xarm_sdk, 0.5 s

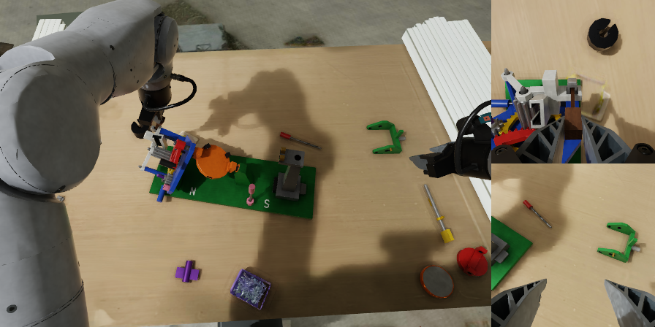R 371 -360 235, 54 19 -82, 34 -94 0, 50. L 534 194 170, 3 15 -99, 98 -22 -1, 13. Camera 101 15 757, 46 -2 -89, -5 -100 0
right.set_servo_cartesian([370.8, -360.0, 234.6, 179.7, -34.9, 19.8])
right.set_gripper_position(513)
left.set_servo_cartesian([533.7, 194.1, 169.7, -179.7, -9.1, 77.3])
left.set_gripper_position(139)

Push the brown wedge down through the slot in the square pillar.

right.set_servo_cartesian([370.6, -359.9, 234.6, 179.8, -34.9, 19.8])
left.set_servo_cartesian([534.4, 199.6, 161.8, -179.6, -9.1, 77.3])
left.set_gripper_position(0)
